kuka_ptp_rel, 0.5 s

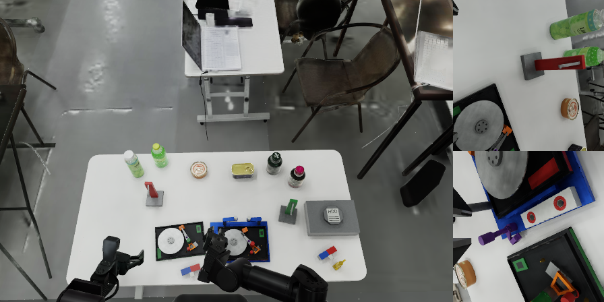R joints -43 -18 85 -81 87 15 59, 463 8 96, 67 3 -74, 22 94 24, 23. L joints 24 33 10 -121 30 41 -4, 381 321 154, 72 -17 -67, -23 -97 0, 105. Camera 70 -49 1437, 49 2 -87, 3 -100 0

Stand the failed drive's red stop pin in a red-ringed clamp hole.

R: PTP_REL {A1 8.03, A2 -1.90, A3 -7.58, A4 -3.85, A5 -5.37, A6 11.86, A7 -4.97}
R: GRIP(21.6)
